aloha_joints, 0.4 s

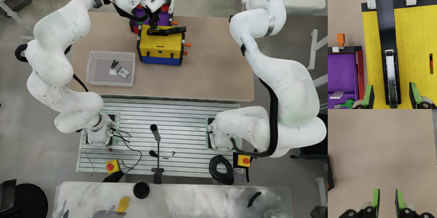R joints 12 -32 -4 -128 -6 109 22, 441 -372 332, 26 -4 -97, -17 -99 0, 23. L joints -137 -15 96 -99 5 110 54, 490 35 274, -1 -24 -97, -100 4 0, 50. Camera -173 -29 1164, 22 1 -98, 4 -100 0
[-2.390, -0.269, 1.683, -1.730, 0.088, 1.923, 0.936, 0.61, 0.211, -0.563, -0.064, -2.238, -0.112, 1.910, 0.389, 0.28]

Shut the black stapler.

[-2.008, -0.360, 1.369, -1.934, -0.061, 2.152, 1.068, 0.61, 0.211, -0.563, -0.064, -2.238, -0.112, 1.910, 0.389, 0.27]
